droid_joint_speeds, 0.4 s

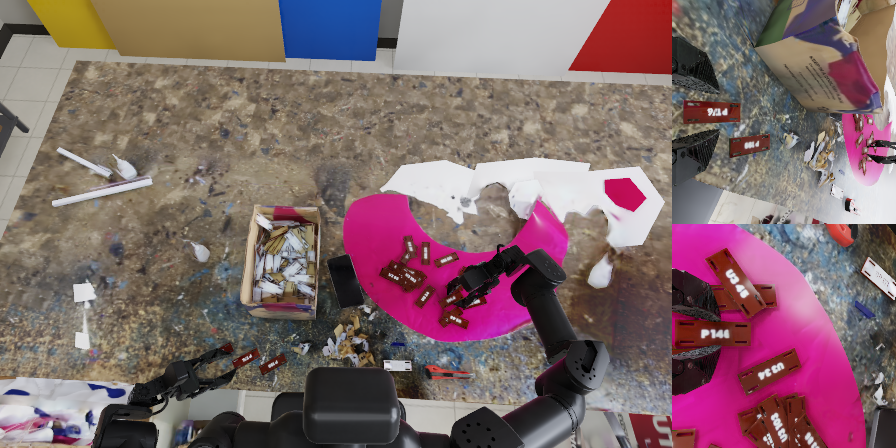R joints -54 -58 66 -68 -5 -29 82, 413 -331 14, -21 36 -91, 85 52 1, 27. L joints 68 30 42 -125 20 -5 -62, 185 316 53, 43 -69 -59, -85 -53 0, 38. Camera 75 15 1280, 41 2 -91, 5 -100 0

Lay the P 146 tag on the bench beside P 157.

[-0.01, -0.10, -0.01, -0.24, -0.05, 0.16, 0.02, 0.85, 0.00, 0.00, 0.00, 0.00, 0.00, 0.00, 0.00, 0.59]
